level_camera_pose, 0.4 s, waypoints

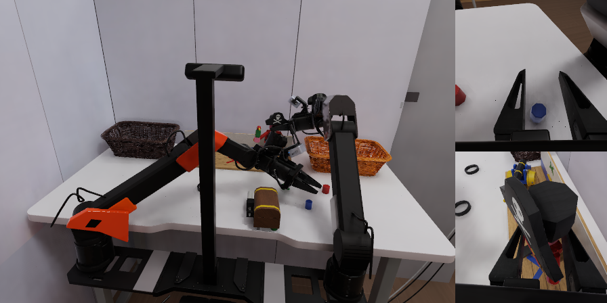R 180 360 1036, -90 29 32, 35 8 93, 37. L 265 445 735, 82 26 -52, -51 -10 -85, 35. Camera 520, 0 41 91, 100 -1 0
R545590509410529532535508593037 L566611434582526448449490415035

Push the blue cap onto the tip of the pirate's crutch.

R545590509410529532535508593000 L567625433584526453453492412036
